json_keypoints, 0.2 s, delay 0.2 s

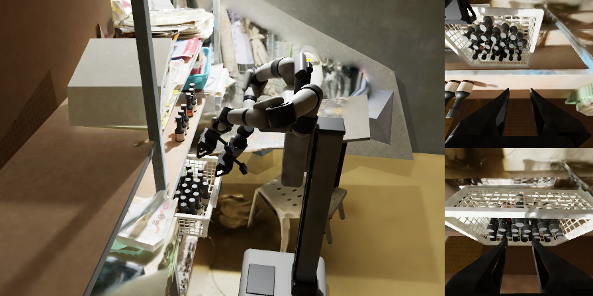R 325 -27 -122, 50 -1 -86, 0 100 -1, 44. L 374 130 93, 50 1 -86, -1 100 0, 38. Camera 84 1512 1082, 12 -82 -56, -99 -14 0
{"right": {"points": [264.4, -26.2, -18.0, 325.0, -59.1, -121.4, 325.0, 5.2, -121.8]}, "left": {"points": [313.7, 129.2, 196.9, 373.8, 159.3, 93.2, 374.3, 101.0, 93.1]}}

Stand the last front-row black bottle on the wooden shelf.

{"right": {"points": [289.7, -24.5, -53.2, 350.3, -56.9, -156.8, 350.1, 8.2, -156.8]}, "left": {"points": [307.3, 150.6, 195.4, 367.4, 180.7, 91.7, 367.7, 121.6, 91.6]}}
